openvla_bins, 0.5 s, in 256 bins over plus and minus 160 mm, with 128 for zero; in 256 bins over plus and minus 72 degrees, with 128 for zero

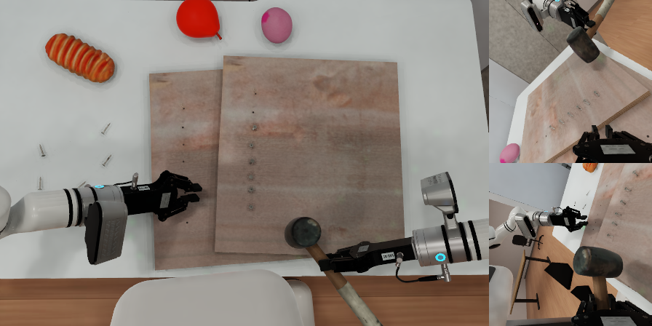R 137 162 747, -90 24 37, 35 -12 93, 24. L -90 53 811, 81 -6 58, -25 86 44, 17. Camera 881, 3 -22 -98

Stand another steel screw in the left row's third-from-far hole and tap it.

96 110 133 128 128 128 0 45 95 138 195 91 189 38
